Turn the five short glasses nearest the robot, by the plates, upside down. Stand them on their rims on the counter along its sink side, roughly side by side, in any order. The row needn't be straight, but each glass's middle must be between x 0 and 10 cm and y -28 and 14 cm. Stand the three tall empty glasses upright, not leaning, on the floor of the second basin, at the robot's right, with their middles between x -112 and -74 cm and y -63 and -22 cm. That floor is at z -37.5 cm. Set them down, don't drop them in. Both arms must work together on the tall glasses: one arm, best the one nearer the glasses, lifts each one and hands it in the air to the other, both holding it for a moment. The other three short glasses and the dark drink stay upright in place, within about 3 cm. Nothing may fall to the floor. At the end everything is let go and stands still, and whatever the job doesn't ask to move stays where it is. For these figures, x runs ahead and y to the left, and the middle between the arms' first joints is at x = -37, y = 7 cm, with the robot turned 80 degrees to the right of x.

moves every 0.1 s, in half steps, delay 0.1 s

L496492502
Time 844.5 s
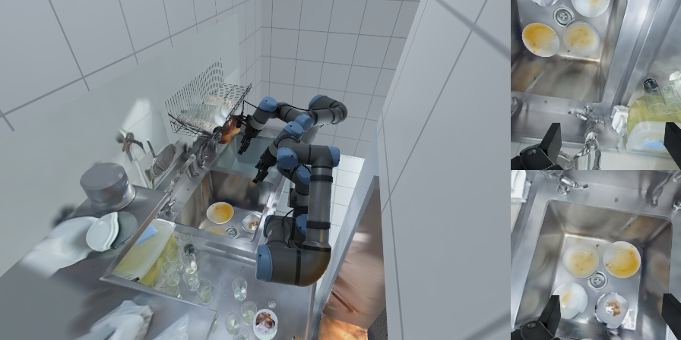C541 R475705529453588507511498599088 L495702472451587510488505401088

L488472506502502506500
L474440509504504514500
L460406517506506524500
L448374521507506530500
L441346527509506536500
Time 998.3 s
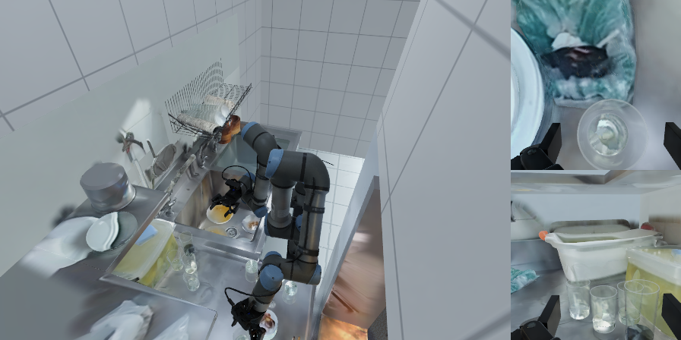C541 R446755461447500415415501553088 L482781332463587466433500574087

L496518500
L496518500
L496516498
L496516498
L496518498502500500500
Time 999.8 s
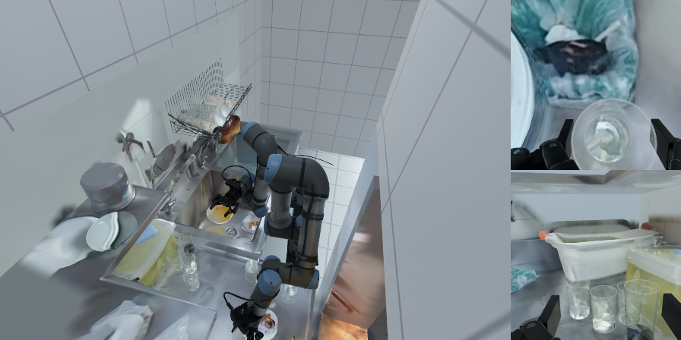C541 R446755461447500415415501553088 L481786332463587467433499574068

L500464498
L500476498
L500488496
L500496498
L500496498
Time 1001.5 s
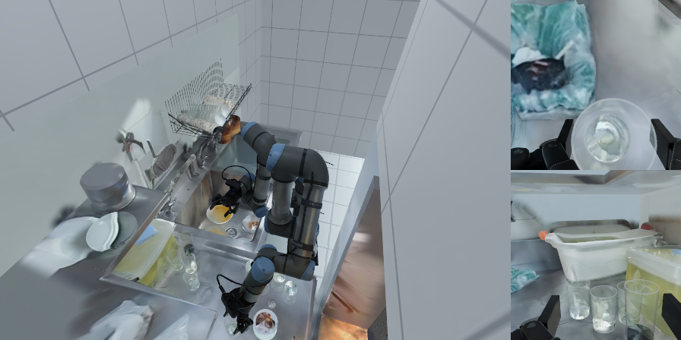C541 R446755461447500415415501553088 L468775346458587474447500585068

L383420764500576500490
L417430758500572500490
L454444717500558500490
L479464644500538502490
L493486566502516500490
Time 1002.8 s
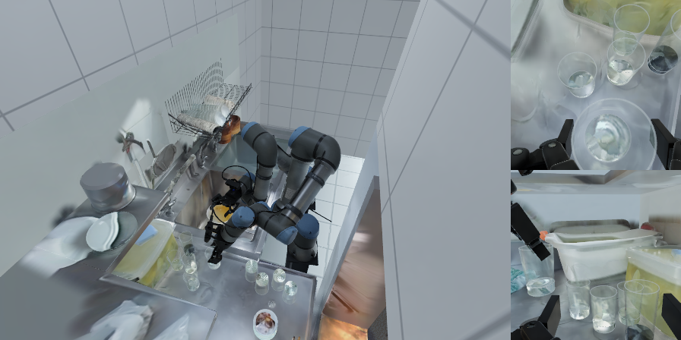C541 R446755461447500415415501553088 L447757405450587501501499600068

L457490645500542500490
L452484701500556500490
L464484717498560500490
L482486698498552502490
L495490636500536502490
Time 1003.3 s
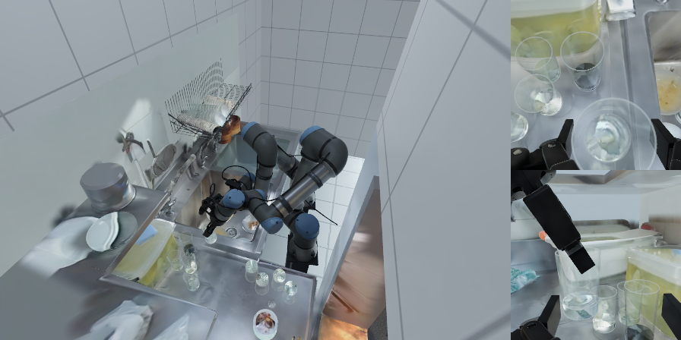C541 R446755461447500415415501553088 L439755442454587518536500593068

L501494562500516500490
L500496514
hold
hold
hold
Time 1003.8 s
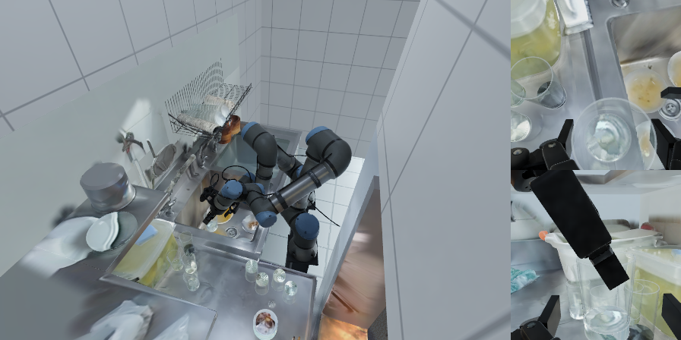C541 R446755461447500415415501553088 L439754454456587523546500589068

R496506494 L504498510
R492514486502500502500 L510498518
R488520480 L516498524
R488520478 L518500524
R488520480 L518500524
R490520480 L518502524502500502490
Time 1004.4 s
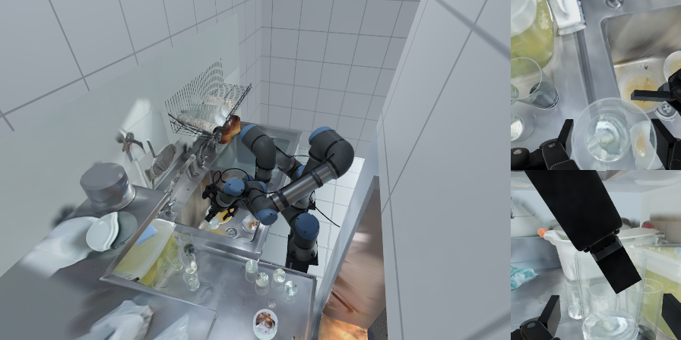C541 R444758457447500415415500553088 L441754458456587523546500589068

R492514486500500500460 L512502514
R496508492500500500460 L506500508
R498502498500500500460
R500504500502500500460
R500502500500500500460
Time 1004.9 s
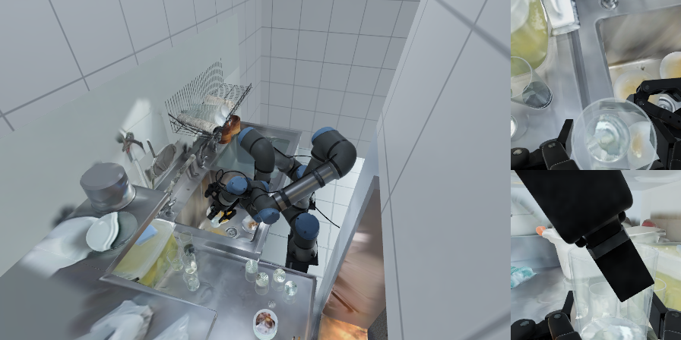C541 R443760455447500415415500553061 L443754461455586523546500589068

R500502500500500500460
R500502500500500500460 L500498502500502500514
L500498502500502500514
L500488502500500500514
L500476500500500500510
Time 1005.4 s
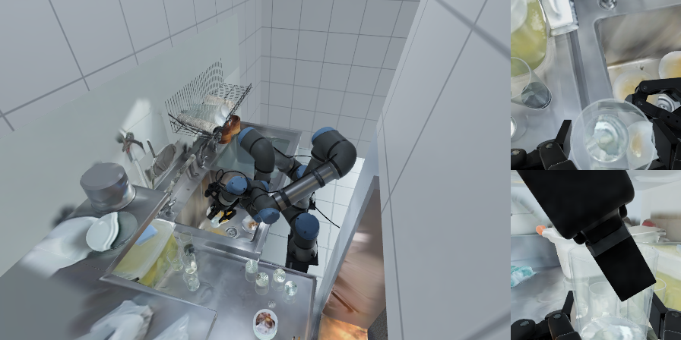C541 R443760455447500415415500553061 L443754461456586524547500588076

L502470496496496494500
L502470496494492486500
R500500500477500462490 L504472496494488482500
R500500500452500423490 L502472498494488482500
R500500500434500395490 L504472496494488482500
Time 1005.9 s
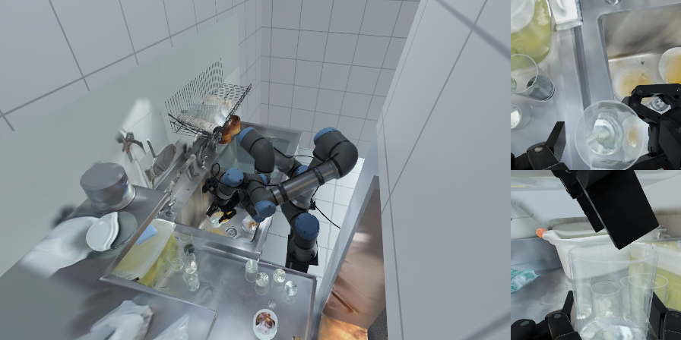C541 R443760455447500415416515552061 L443747461461590519542499591081

R500498500436500397490 L502470496494488482500
R500500500436500397490 L504472496494488482500
R500498502436500397490 L502472498494488482500
R498496502436502397490 L502484498494488482500
R498498502436502397490 L502494496494488482500
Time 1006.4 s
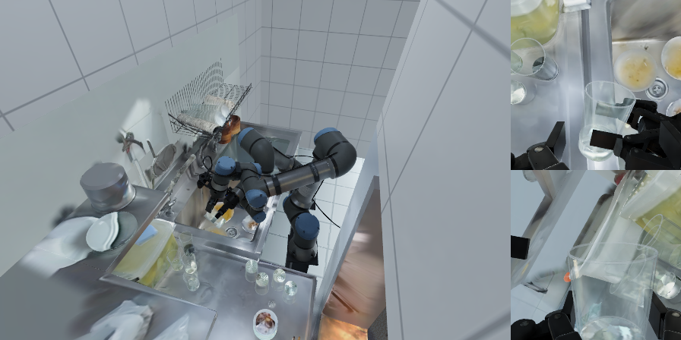C541 R443760455448500415464591522061 L444740460473595512533497594081

R498498502436502397490 L504502496494488482500
R500498500434500399490 L504502496494488482500
R500500500436500397490 L504514496494488482500
R500500500436500397490 L502526496492488482500
R500500500436500397490 L502534496492488482500
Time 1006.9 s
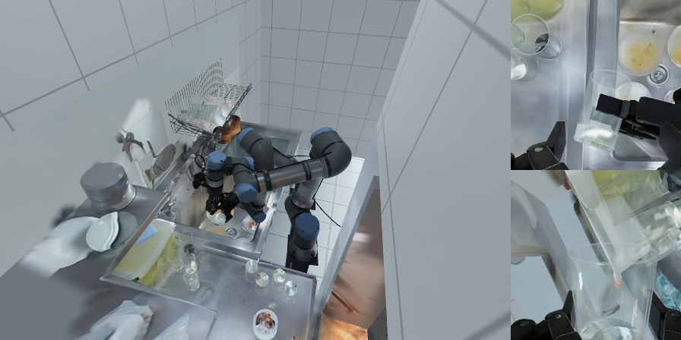C541 R443760455447500415544586473061 L445741460486599506523497597081

R500498500436500397490 L502532498494490482500
R500500500436500397490 L504532498494490482500
R500500500436500397490 L504532498494488482500
R498496502459502435490 L502534498496492490500
R500500502483500474490 L500532498
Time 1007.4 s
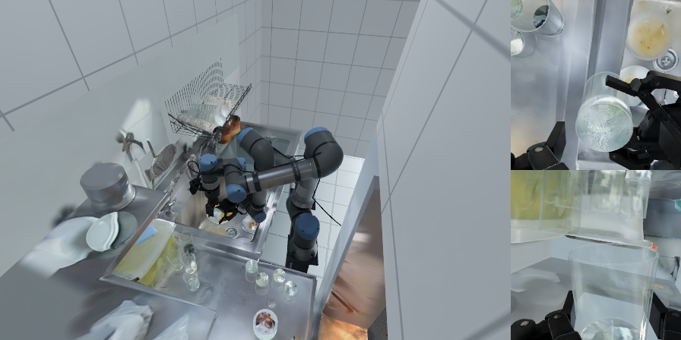C541 R443760455447500415585507447061 L445748460499600501514499599081

R500500500 L500522498
L502520498
L502522498
L502524498
L500516496
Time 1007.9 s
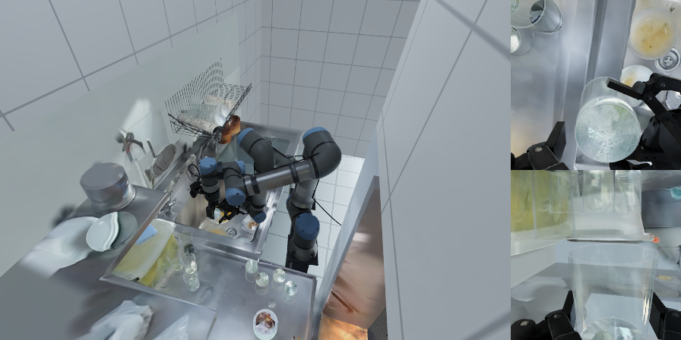C541 R443760455447500415585501447061 L445753460499600501514500599081

L500510498
L500506498500500498460
L502504498500500498460
L502502498500500498460
L500500498500500500460
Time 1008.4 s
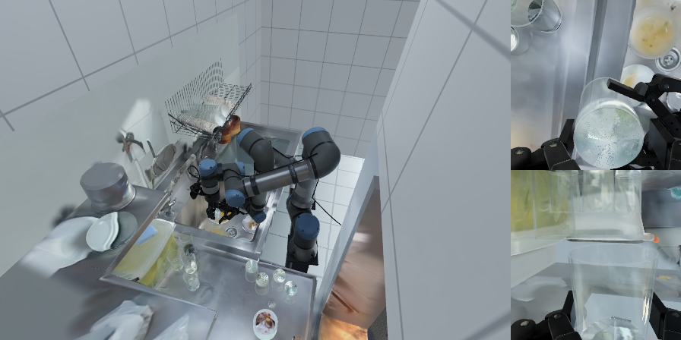C541 R443760455447500415585501447061 L445755460500600501514499599066

L502502502500500498460
L502502502500500498460
R502498500500500500527 L502502502500500498460
R502498500500500500527
R506492508500500500527 L498494494
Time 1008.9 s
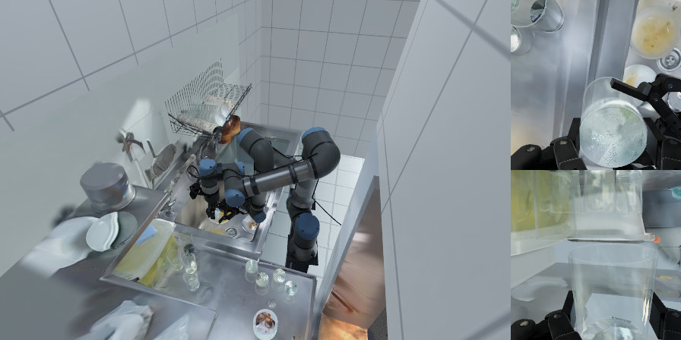C541 R443760455447500415585501447065 L445754459500600500513500599056

R510486514500500500520 L492486486
R512482522500500500507 L488478480
R512482522 L488478480
R510482522 L488478480
R512480522 L488480480
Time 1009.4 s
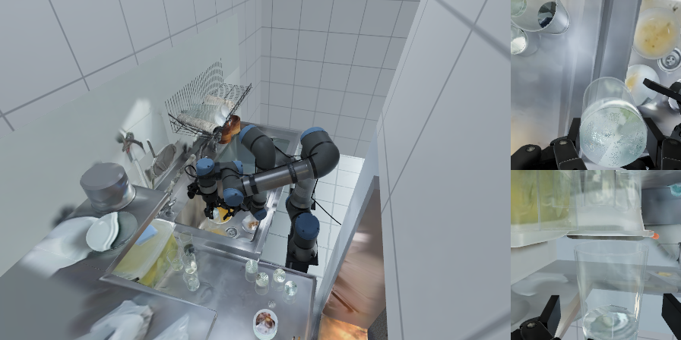C541 R445757458447500415585501447088 L443751457500600500514500599056

R506488514 L492488486
R504496506 L496494492
hold
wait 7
L502508486
L509530444
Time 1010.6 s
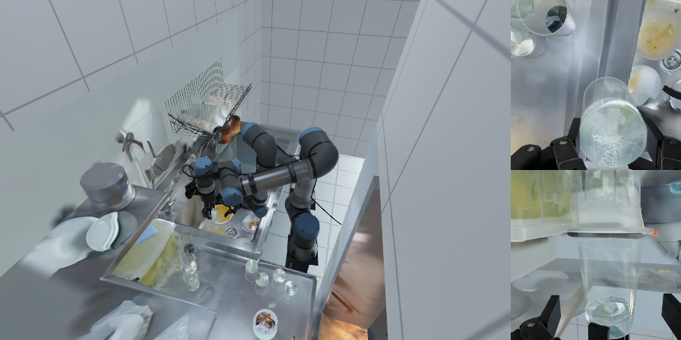C541 R446755461447500415585501447088 L442749454500600500514500599056

L526560390
L549584345
L573598325
L595604326
L609602344
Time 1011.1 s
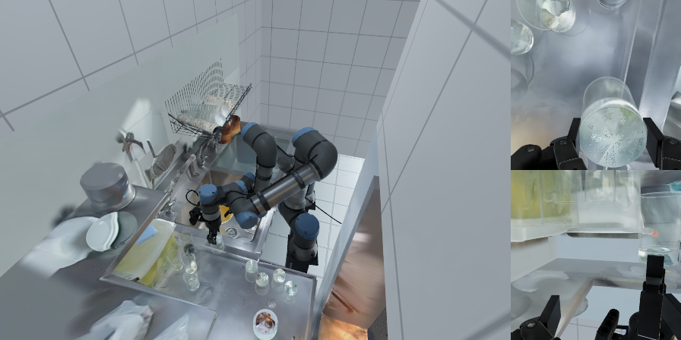C541 R446755461447500415585501447088 L452765425500600500514500599056

L611590372
L596572408
L565546447
L530520481
L506504496
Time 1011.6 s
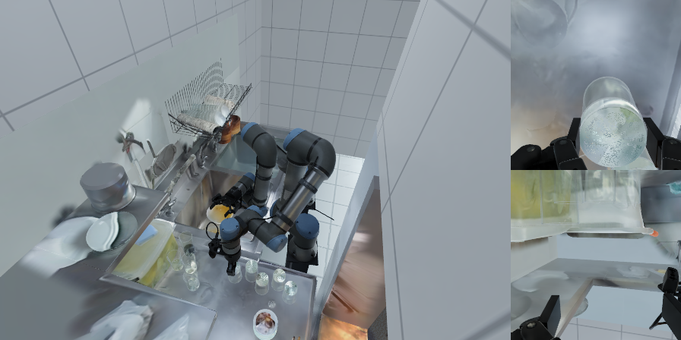C541 R446755461447500415585501447088 L472782401500600500514500599056

hold
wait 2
L500510502
L500518502
L502524502
L500520502
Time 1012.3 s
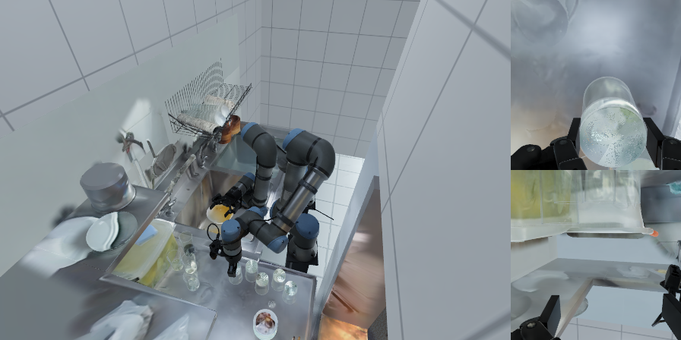C541 R446755461447500415585501447088 L473783401500600500514500599056

L500516502
L500510502
L502506502498500500520
L502504502498500500520
L502504502500500500520
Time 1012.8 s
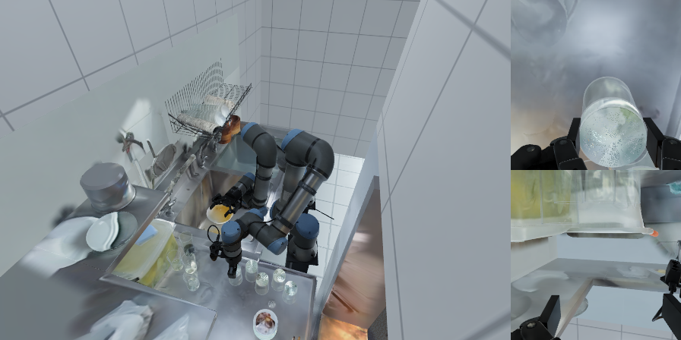C541 R446755461447500415585501447088 L473786401500600500513500599058

L500502502500500500516
L500490502
L502480502
L500470502
L500468500
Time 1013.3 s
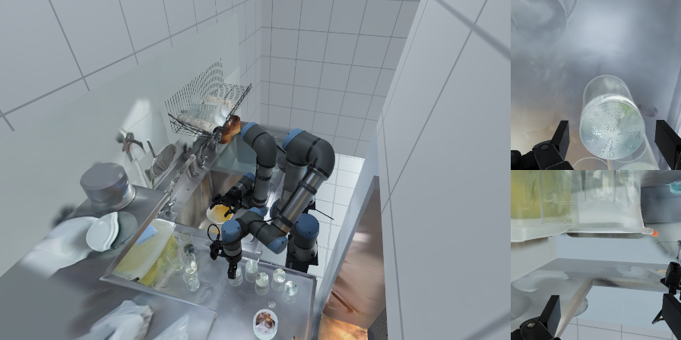C541 R446755461447500415585501447088 L473784401500600499513500599075

L498466498500500500512
L500466498500500500512
L498478498500500500512
L500490500
hold
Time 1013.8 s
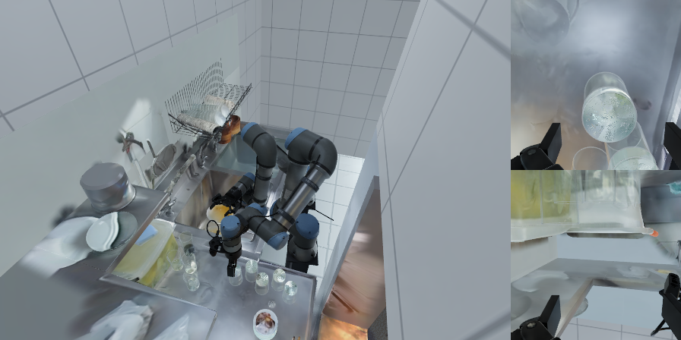C541 R446755461447500415585501447088 L473778401500600500513500599087

hold
L496488502
L482458514
L467414529
L459374549
L463350565
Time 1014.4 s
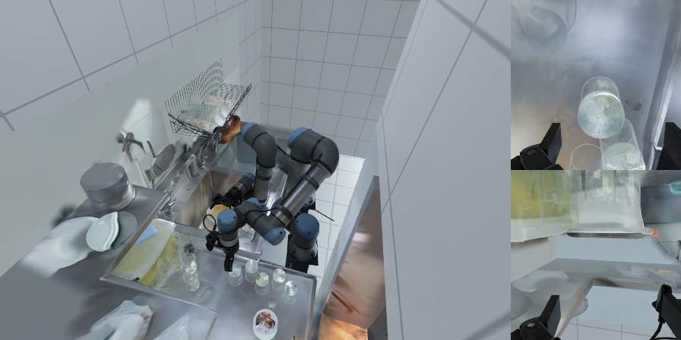C541 R446755461447500415585501447088 L470771404501600500513500599087

L472342577
L486350580
L499376570
L503418548
L504464522
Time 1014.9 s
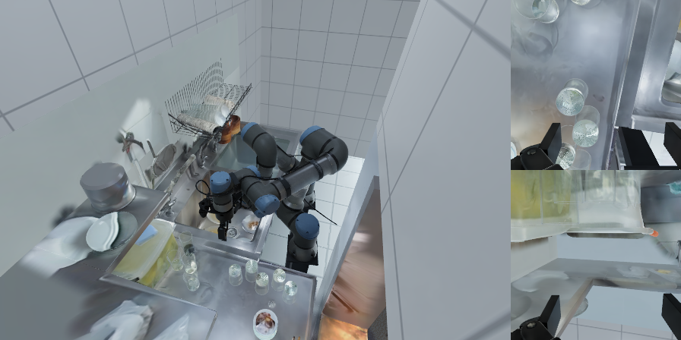C541 R446755461447500415585501447088 L465736421501600500513500599087

L502490506
hold
hold
hold
hold
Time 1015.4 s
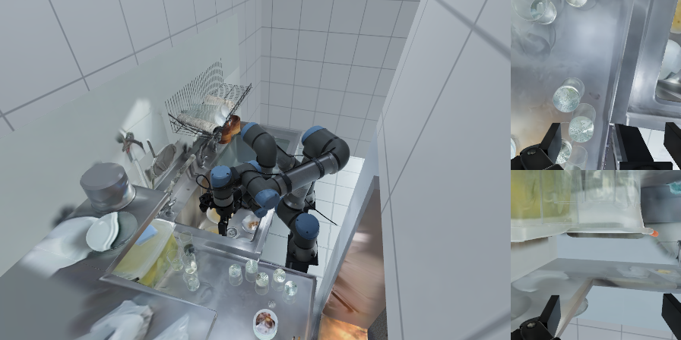C541 R446755461447500415585501447088 L465733423500600500513500599087

hold
hold
hold
hold
hold
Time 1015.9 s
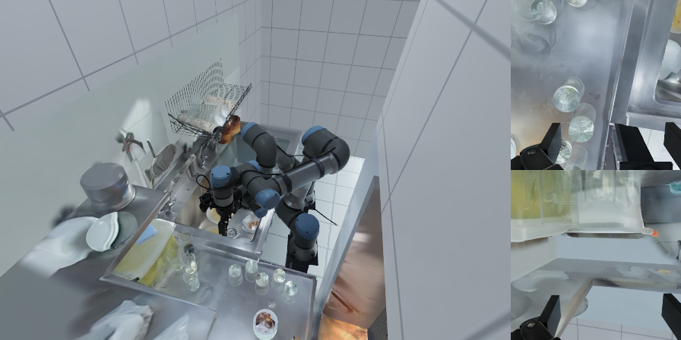C541 R446755461447500415585501447088 L465733423500600500513500599087

hold
hold
hold
hold
hold
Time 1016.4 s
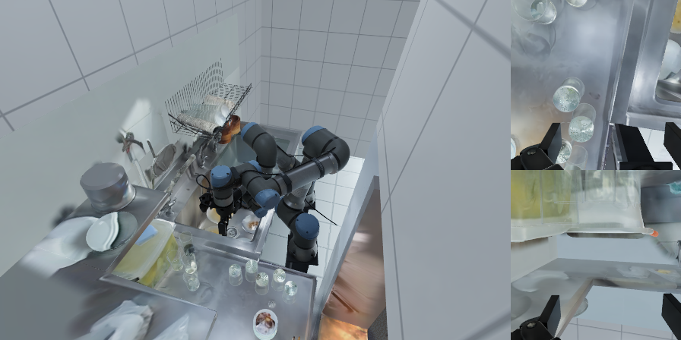C541 R446755461447500415585501447088 L465733423500600499513500599087

done
